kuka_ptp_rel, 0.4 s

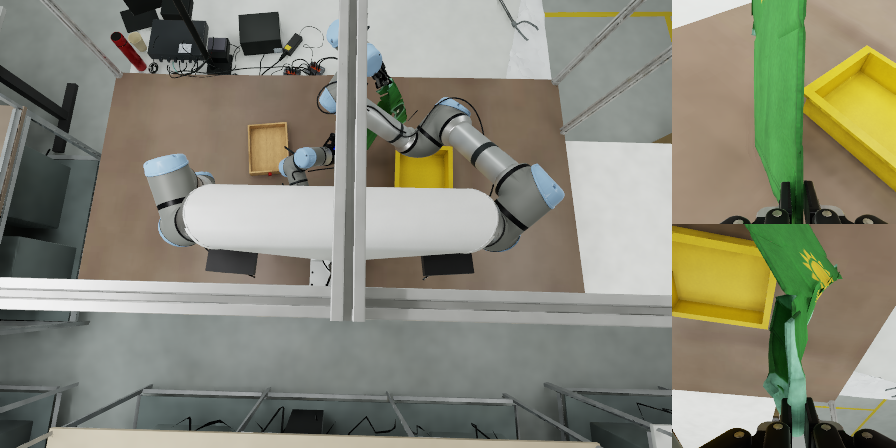R joints 56 -3 81 -160 94 -59, 584 -172 568, 8 -61 -79, 99 12 0, 11. L joints -27 -127 -102 -127 -91 -34, 434 -47 254, 39 -60 -69, -73 -66 16, 12. Camera -196 13 1655, 21 0 -98, 1 -100 0

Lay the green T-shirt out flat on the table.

R: PTP_REL {A1 -0.12, A2 -0.59, A3 2.21, A4 -1.02, A5 1.19, A6 0.50}
R: GRIP(0.0)
L: PTP_REL {A1 -0.40, A2 0.68, A3 -2.01, A4 2.56, A5 -1.81, A6 1.41}
L: GRIP(0.2)
